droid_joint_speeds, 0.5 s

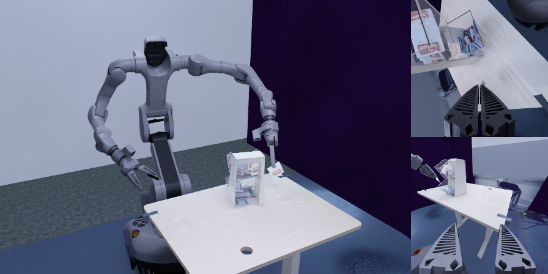R joints -93 -26 7 -112 10 -23 38, 369 -183 67, 70 54 -47, 61 -79 0, 119. L joints 12 80 80 -81 21 -21 -21, 509 431 125, 64 -21 -74, -62 44 -66, 4. Base. Camera 1962 -481 893, -88 33 -34, 35 94 0

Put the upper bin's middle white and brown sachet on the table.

[0.00, 0.00, 0.00, 0.00, 0.00, 0.00, 0.00, 0.00, 0.33, -0.27, -0.07, 0.42, 0.36, 0.03, 0.50, 1.00, 0.000, 0.000, 0.000]
